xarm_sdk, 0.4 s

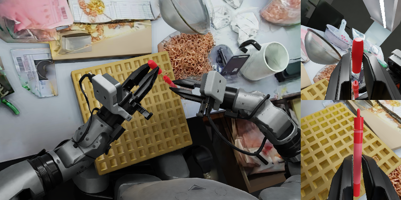R 245 -48 261, 30 80 -52, 94 -35 0, 10. L 267 32 337, 73 -66 18, -61 -52 60, 13. Camera 164 206 856, 8 -31 -95, -4 -95 31
right.set_servo_cartesian([245.2, -47.8, 260.5, -180.0, -58.8, 69.5])
right.set_gripper_position(106)
left.set_servo_cartesian([267.3, 31.7, 337.2, 73.5, -51.5, 61.2])
left.set_gripper_position(131)

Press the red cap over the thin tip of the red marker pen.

right.set_servo_cartesian([245.5, -47.7, 260.9, -180.0, -58.7, 69.6])
right.set_gripper_position(0)
left.set_servo_cartesian([267.1, 30.2, 335.1, 73.7, -51.6, 61.3])
left.set_gripper_position(0)
